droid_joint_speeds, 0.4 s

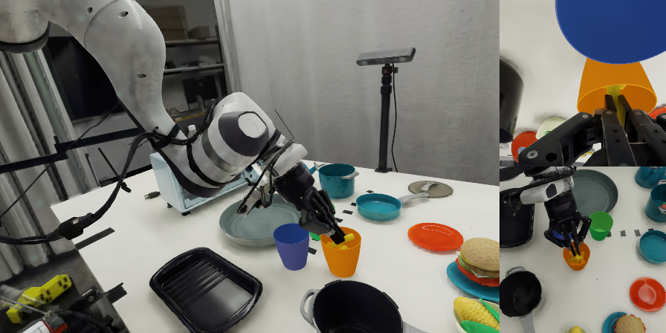R joints 31 43 -45 -123 -21 171 90, 595 -210 84, 18 -54 -82, 94 33 -1, 9. Camera 186 -450 414, 62 71 -32, 70 -69 -16

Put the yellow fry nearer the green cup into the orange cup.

[0.00, 0.01, 0.00, 0.00, 0.03, 0.00, -0.02, 1.00]
